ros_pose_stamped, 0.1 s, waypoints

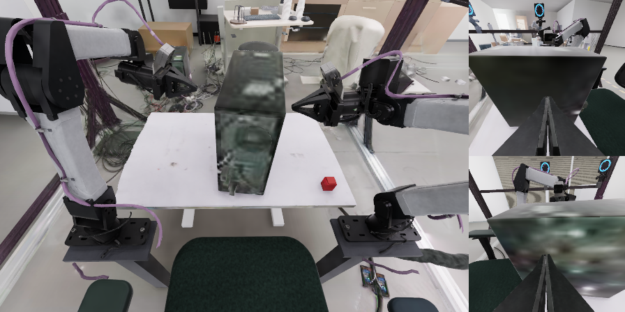R 216 -129 279, 5 99 -12, 100 -6 -4, 0. L 293 144 289, -19 -97 -13, -98 19 1, 0. Camera -209 43 565, 67 -2 -74, -2 -100 2
right_pose: {position: {x: 0.2161, y: -0.1287, z: 0.2787}, orientation: {x: -0.553, y: -0.506, z: -0.472, w: 0.465}}
right_gripper: {position: 0.0000}
left_pose: {position: {x: 0.2930, y: 0.1439, z: 0.2886}, orientation: {x: 0.482, y: -0.577, z: 0.416, w: 0.511}}
left_gripper: {position: 0.0000}

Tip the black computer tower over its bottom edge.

right_pose: {position: {x: 0.2334, y: -0.1288, z: 0.2869}, orientation: {x: -0.567, y: -0.489, z: -0.497, w: 0.439}}
left_pose: {position: {x: 0.2933, y: 0.1438, z: 0.2881}, orientation: {x: 0.483, y: -0.578, z: 0.415, w: 0.510}}
